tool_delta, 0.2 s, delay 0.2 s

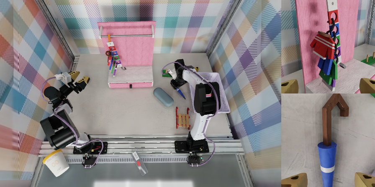R 260 886 578, 9 96 26, 85 -22 48, 43. L -338 676 503, 63 -9 77, 77 -1 -64, 57. Camera 954, 0 87 50, 100 1 0

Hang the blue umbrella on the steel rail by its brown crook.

R494499531503493501501 L500500500500500500499
